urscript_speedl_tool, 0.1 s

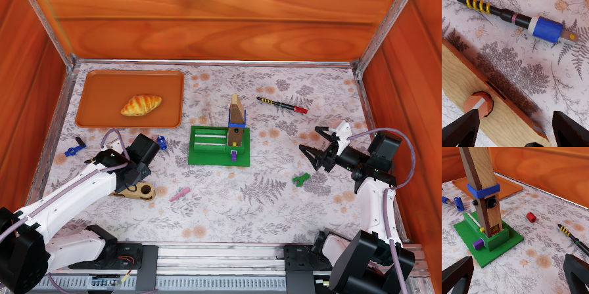R 272 745 433, -72 25 65, 67 0 74, 77. L -254 855 370, -27 88 40, 82 -1 57, 58. Camera 957, 2 88 48, 100 -3 0

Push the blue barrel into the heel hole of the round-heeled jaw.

speedl(in_tool([0.000, 0.000, 0.000, 0.00, 0.00, 0.00]), a=5) # right
rq_move(37) # right
speedl(in_tool([0.059, 0.135, -0.004, -0.03, -0.21, 0.21]), a=5) # left
rq_move(92) # left
